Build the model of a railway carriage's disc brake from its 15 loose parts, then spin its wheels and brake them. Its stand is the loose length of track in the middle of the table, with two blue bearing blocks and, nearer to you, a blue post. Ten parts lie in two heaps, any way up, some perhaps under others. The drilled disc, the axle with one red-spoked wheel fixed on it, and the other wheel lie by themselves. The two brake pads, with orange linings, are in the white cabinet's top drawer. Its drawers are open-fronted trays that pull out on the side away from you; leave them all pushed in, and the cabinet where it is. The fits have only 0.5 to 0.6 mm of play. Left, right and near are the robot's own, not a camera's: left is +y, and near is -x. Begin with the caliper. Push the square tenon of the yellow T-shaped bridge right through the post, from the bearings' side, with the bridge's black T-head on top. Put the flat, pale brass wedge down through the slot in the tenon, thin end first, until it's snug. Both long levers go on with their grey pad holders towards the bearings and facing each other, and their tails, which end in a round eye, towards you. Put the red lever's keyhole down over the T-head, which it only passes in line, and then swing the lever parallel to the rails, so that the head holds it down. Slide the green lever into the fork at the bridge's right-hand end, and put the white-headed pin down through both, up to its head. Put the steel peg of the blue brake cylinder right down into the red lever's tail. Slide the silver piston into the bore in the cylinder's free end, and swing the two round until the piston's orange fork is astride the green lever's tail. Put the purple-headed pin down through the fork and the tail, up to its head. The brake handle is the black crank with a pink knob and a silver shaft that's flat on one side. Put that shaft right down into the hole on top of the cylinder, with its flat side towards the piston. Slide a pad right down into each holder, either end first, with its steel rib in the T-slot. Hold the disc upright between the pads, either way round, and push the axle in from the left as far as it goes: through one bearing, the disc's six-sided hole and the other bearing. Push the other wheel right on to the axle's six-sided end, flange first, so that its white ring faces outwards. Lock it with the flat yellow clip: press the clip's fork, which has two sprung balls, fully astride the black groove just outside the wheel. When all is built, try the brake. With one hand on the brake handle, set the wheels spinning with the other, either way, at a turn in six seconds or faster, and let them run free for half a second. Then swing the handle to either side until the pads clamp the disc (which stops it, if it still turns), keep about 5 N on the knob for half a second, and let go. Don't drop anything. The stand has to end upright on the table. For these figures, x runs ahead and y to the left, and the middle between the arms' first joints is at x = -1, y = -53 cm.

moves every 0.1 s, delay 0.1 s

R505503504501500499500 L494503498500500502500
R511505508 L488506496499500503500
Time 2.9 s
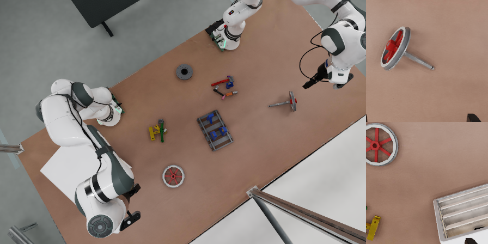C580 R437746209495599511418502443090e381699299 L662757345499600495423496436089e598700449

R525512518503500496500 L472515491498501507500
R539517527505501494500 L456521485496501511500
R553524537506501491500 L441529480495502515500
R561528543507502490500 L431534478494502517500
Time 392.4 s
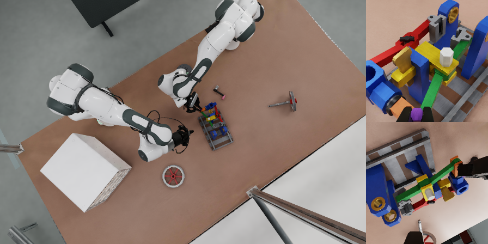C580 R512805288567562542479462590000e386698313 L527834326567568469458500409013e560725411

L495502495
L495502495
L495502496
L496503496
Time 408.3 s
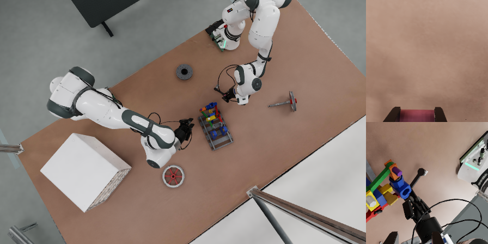C580 R512787305543549576482422560034e389700305 L569847354470595506453491412034e590703436

R518479519531489512500 L463426470491487496490
R515486512524492508500 L457427466490485497490
R512494506515494504500 L453428462489485498490
R509498503509496502500 L452428460489485499490
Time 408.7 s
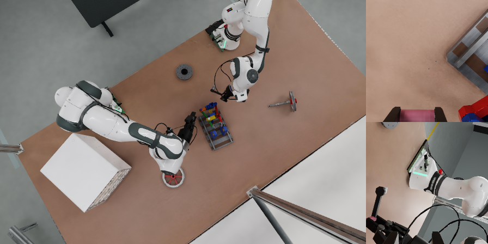C580 R515782308533534588487409540034e395704296 L558826345477597492465484408034e583699449

R507500502504498500500 L453428458489485499490
R506500502 L455429457489485499490
R506501503 L456429456489485499490
R505501503 L456429456489485500490
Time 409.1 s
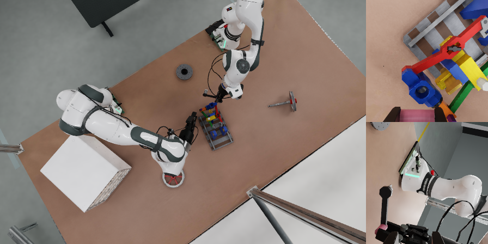C580 R515782308533533589487409539034e396705293 L548808336482596479478475406034e578697456

R505501502 L458434459490487500490
R505502501 L461440462491488501490
R504502500 L469453469493492502490
R502502499 L476465474495494503490
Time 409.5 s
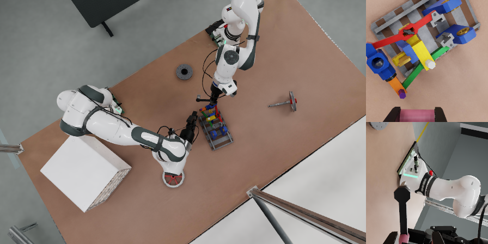C580 R516782309532532589486408537034e397706293 L537790326489594467491466407034e576697459

L484479481497497503490
L489489486499499503490
L491494489
L492496490
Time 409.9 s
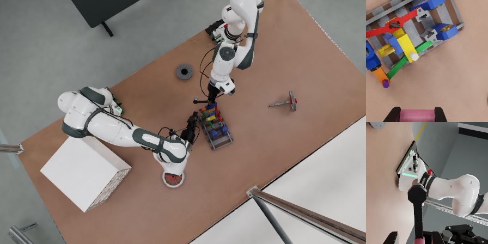C580 R517782309532531590486408537034e397706292 L535786324490593464494463407034e576697459

L492496489
L492496489
L492497490
L493500492
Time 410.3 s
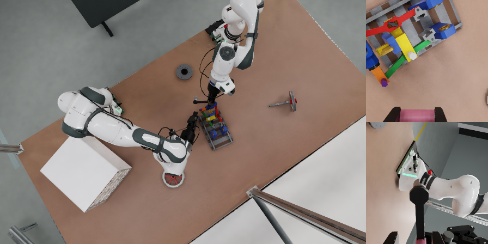C580 R517782309532531590486408537034e397706292 L535784323489592464494463407034e576697458

L495502494
L496503496
L497502498
hold
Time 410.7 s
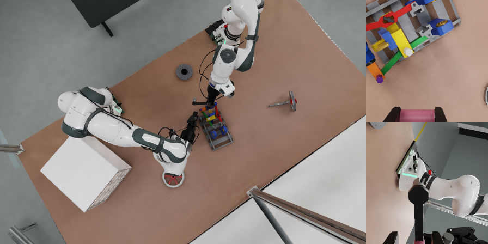C580 R517782309532531590486408537034e397706292 L534785321487593465494464407034e577698456

L499499502
L500498502
L501498502
L502498502
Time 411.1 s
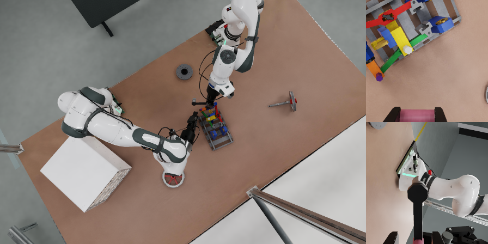C580 R517782309532531590486408537034e397706292 L533785321487593465494464407034e577698455

L502499502
L502499502
L502499502
L502499502
L502499502
L502499502
L502499502
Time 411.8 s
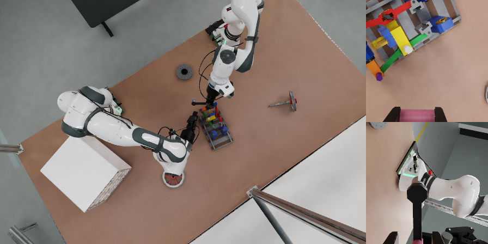C580 R516782309532531589486408537034e397706292 L533785321487593465494464407034e577698455

L502499502
L502500502
L502501502
L502502502
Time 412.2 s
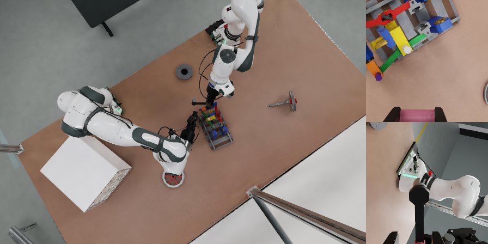C580 R516782309532532589486408537034e397706292 L533784321487592464494463407034e577698455

L502502501
hold
hold
hold
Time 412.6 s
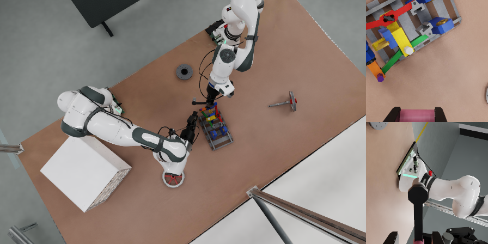C580 R516782309532531590486408537034e397706292 L534785321487593465494464407034e577698456

hold
R502501503
R503502506
R506505514
R510507522
R514510531500502499500
R518511536500503499500
R519509535501504499500
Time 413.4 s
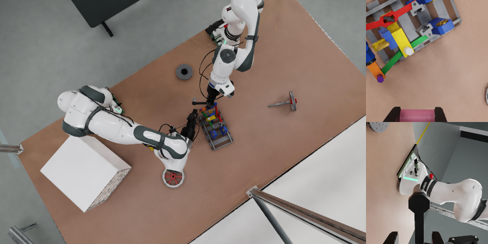C580 R518786317531532589486409538034e398706293 L534785321487593465494464407034e577698456

R518507532501504499500
R516504524502504499500
R515502519502504499500
R513500513502503499500
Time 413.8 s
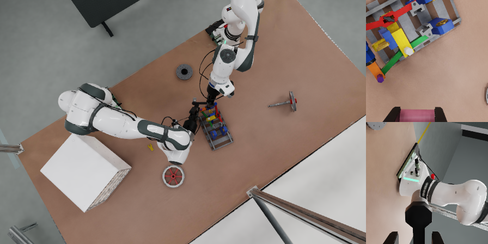C580 R520788323531533589486409538034e399706295 L534785321487593464494464407034e577698456

R512499510502503499500
R512498508502503499500
R512498506502503499500
R511498506502503499500
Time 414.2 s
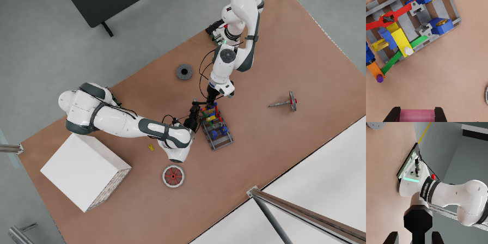C580 R520789325531533589486409539034e399706295 L534785321487593464494463407034e577698456

R511497505502503499500
R511497505502503499500
R511497505502503499500
R509498505502502499500
R506499504
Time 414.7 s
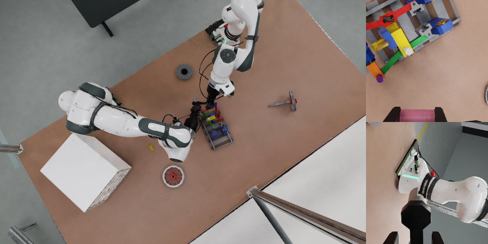C580 R522788326533532589486409538034e399706296 L534785321487593464494463407034e577698456

R503500501
R502501499
R501501499
hold
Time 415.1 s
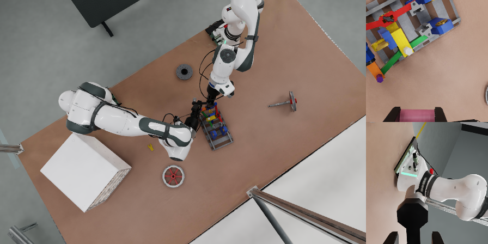C580 R522788326534531589486408538034e400706296 L534785321487593464494463407034e577698456

hold
hold
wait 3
R501499499
R501498499
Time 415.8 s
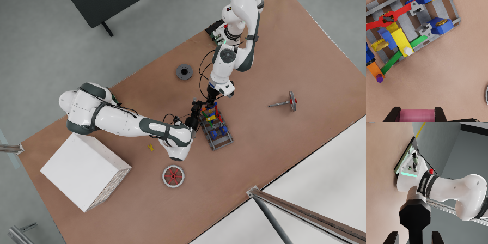C580 R523788326534531589486408537034e400706295 L534785321487593464494463407034e577698456

R501498499
R501498499
R501498499
R501499499
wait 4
R500500500500500500467
R500500500500500500467
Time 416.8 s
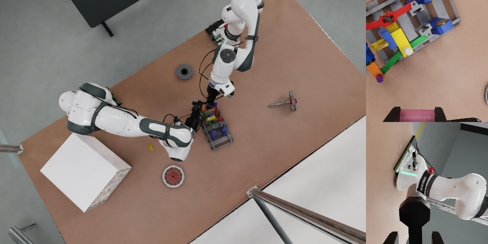C580 R523788326534531589486408537031e400706295 L534785321487593464494463407034e577698456

R499499500500500500470
R499500500500500500487
R499500500500500500489
R499500500500500500489
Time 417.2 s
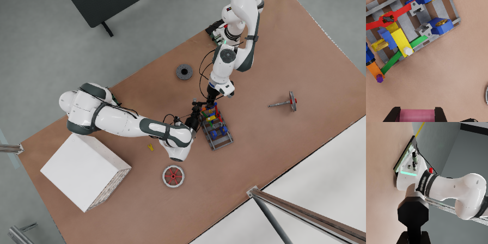C580 R523788326534531589486408537012e400706295 L534785321487593464494463407034e577698456

R499500500500500500489
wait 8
L500500500500500500522
L500500500500500500522
L500500500500500500522
L501499500500500500515
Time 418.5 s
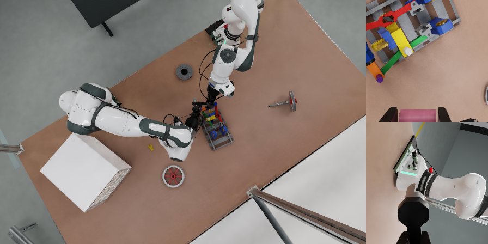C580 R523788325534531589486408537012e400706295 L534785321487593464494463407054e577698456

L501498501
R499500503 L501496502
R500499503 L502490504
R500499502 L503484506
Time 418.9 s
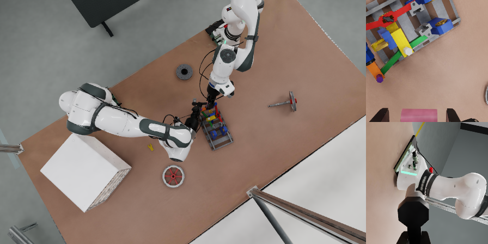C580 R523788326534531589486408537012e400706295 L534784321487592464494463407056e576698457

R501501502497498498490 L505472511
R502503503494497496490 L505464516
R506508506485493489490 L512455525502499502500
R510513508477489484490 L518450531502498503500
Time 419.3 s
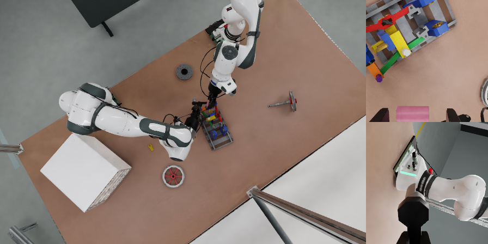C580 R523788327534531589481410539012e400706296 L536777323487592464494463407056e575697462

R514520512467482478490 L530449540503497505500
R518522514460476475490 L539451545504495507500
R521522515458470473490 L548456549505493512500
R523522515458467472490 L554463550507490515500
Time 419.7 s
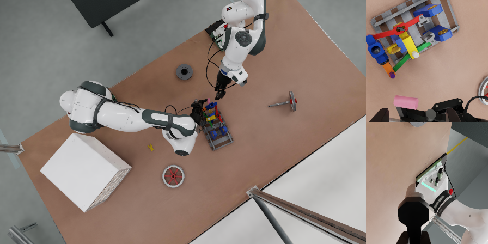C580 R525795331526553581451435558012e402706298 L546761333483592466501465406056e574697474

R525522514460463473490 L558474544511486522500
R527524512462460474490 L558482537514482529500
R529525511465456477490 L559491524520478536500
R532526511468454480490 L560498514526475541500
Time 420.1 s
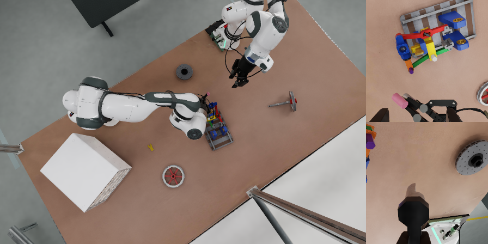C580 R528801337513577562416476548012e407708302 L566753345464589472525480405056e576698481

R534526510471452483490 L560501506532474543500
R535527510472450486490 L559501497537474544500
R532526508475450490490 L558501490540476543500
R531524508477450494490 L557502485542479542500
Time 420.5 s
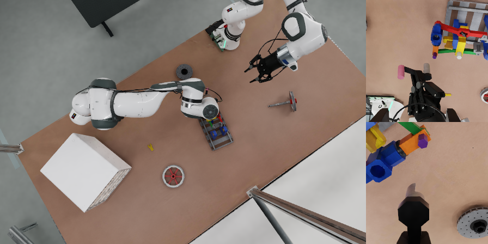C580 R534809343498592538400500496012e420716304 L588753351430570485550532420056e586697468

R529521504481458497490 L548514481540484536500
R527519502485466498490 L539525478536488530500
R523520497489478499490 L521544473528493522500
R519520493492486499490 L507557471521496517500
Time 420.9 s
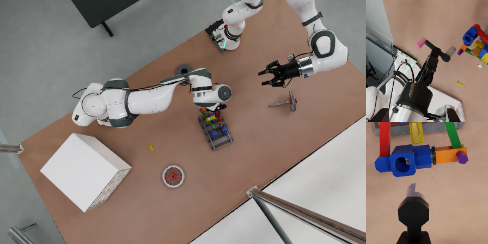C580 R538815347489596525407499463012e429725306 L600763347414550493544568442056e598700449

R515521491494493499490 L495568470516498512500
R512520490495496499490 L489573470513498510500
R510517490495498498490 L486577468510498507500
R510514492495498498490 L485580467508498507500
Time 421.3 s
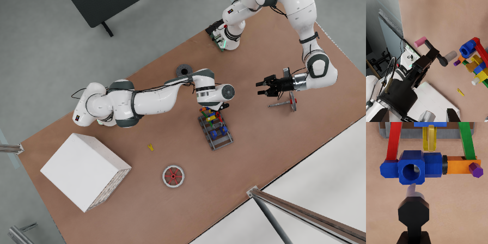C580 R539820346487596524409498460012e432728307 L599782341410544497540578451056e605706436

R511509493495499497490 L486575470507499506500
R511506494495499497490 L488569472506499506500
R511504494494499497490 L491552476505500505500
R511504494494499497490 L494538480504500504500
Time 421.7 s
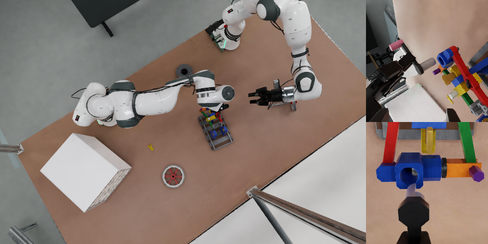C580 R539821346487596524409498459012e433729307 L595804335408540498537582456056e610713425

R511504494494499497490 L496521485502500503500
R511504494495499497490 L497510488
R510503496496499497490 L497504491
R507502497497500498490 L497501492
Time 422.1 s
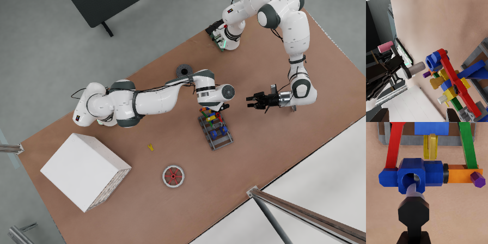C580 R540822345488597521409498458012e433729308 L595808333408539499535583457056e612717421

R505501498 L497502493
R502501499 L496502494
L496503495
L498504496
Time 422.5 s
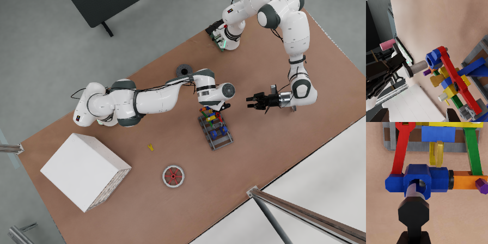C580 R542822344490598519409499458012e434730308 L594808331407538499535583457056e612717420

L499503497
L500501498
hold
hold
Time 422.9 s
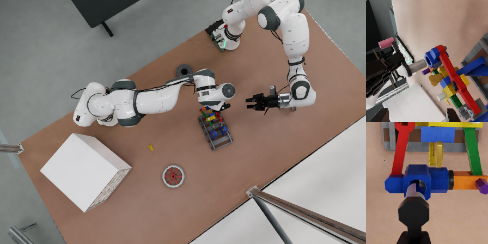C580 R542822344489598519409498459012e434730308 L594809331407537499534584457056e612718419

L500498501
L500498501
L500499502
L500499502
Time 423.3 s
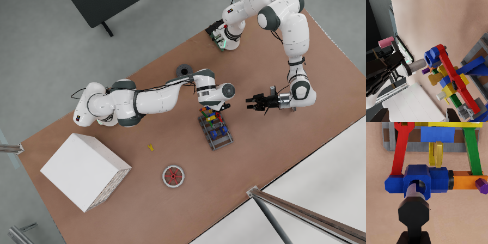C580 R542822344490598519409498459012e434730308 L594809330407537499534584458056e612718419

L500499502
L500499502
L500499502
L500499502
L500499502
L500499502
L500499502
L500499502
L500499502
R499500500502500500490 L500499502
R499502500503501500490
R499504500504501500490
R498505500505502500490
R498505501505501500490
